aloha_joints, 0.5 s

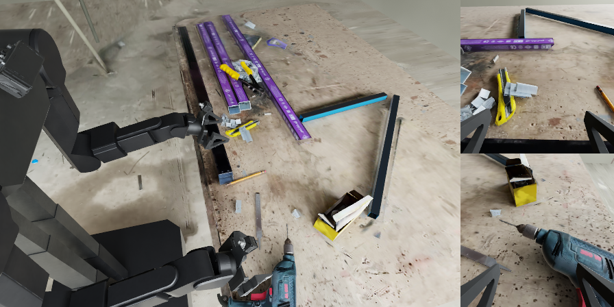R joints 2 6 1 -105 -6 4 41, 445 -199 91, 88 9 -47, 12 -99 2, 84. L joints -4 -8 3 105 8 0 -33, 441 260 102, 93 3 -37, 3 -100 0, 99. Camera 328 -397 757, 14 63 -76, 98 -21 0
[-0.074, -0.135, 0.057, 1.832, 0.139, -0.003, -0.572, 0.99, 0.040, 0.101, 0.018, -1.835, -0.097, 0.069, 0.716, 0.84]

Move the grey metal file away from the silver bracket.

[-0.079, -0.250, 0.159, 1.822, 0.269, -0.062, -0.582, 0.99, -0.127, 0.185, 0.141, -1.838, -0.133, 0.241, 1.048, 0.71]
